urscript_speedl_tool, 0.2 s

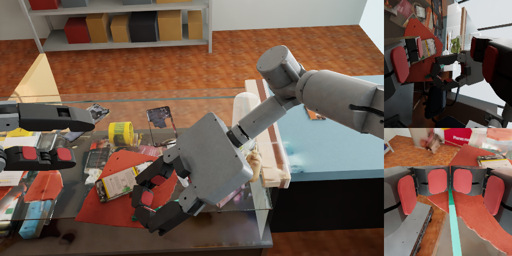R -151 672 394, -77 58 -26, -31 1 95, 1. L -269 516 487, 75 51 42, 55 -83 4, 106. Camera 676, -2 71 71, 100 3 0

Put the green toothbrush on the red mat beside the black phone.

speedl(in_tool([0.019, 0.004, 0.032, -0.01, -0.01, 0.00]), a=5) # right
rq_move(255) # right
speedl(in_tool([0.000, 0.000, 0.000, 0.00, 0.00, 0.00]), a=5) # left
rq_move(0) # left
